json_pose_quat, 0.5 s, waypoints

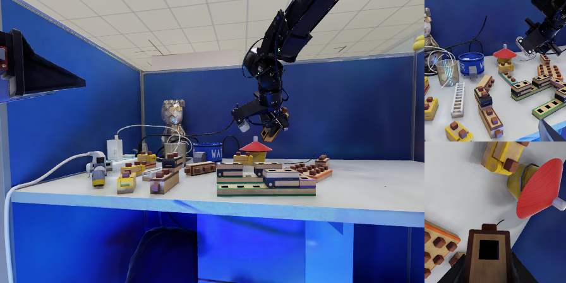R 516 -184 132, 66 -16 -74, 75 25 61, 32. L 217 190 193, 85 -53 1, -53 -85 0, 88. Camera -54 -23 124, 100 1 -4, 1 -100 -1
{"right": {"position": [0.516, -0.184, 0.132], "rotation": [0.325, 0.592, 0.720, 0.159], "gripper": 0.032}, "left": {"position": [0.217, 0.190, 0.193], "rotation": [0.196, 0.677, -0.197, 0.682], "gripper": 0.088}}

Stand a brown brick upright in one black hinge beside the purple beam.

{"right": {"position": [0.477, -0.165, 0.128], "rotation": [0.304, 0.351, 0.883, 0.070], "gripper": 0.017}, "left": {"rotation": [0.196, 0.676, -0.197, 0.682]}}
